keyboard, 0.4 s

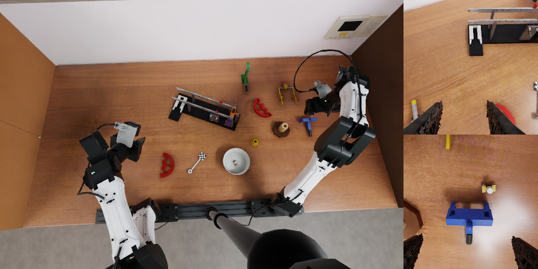R 506 848 386, 0 100 5, 99 -1 11, 83. L -229 729 229, 28 67 69, 93 0 -37, 39. Camera 949, 0 95 31, 100 0 0

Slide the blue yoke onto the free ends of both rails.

R> f1
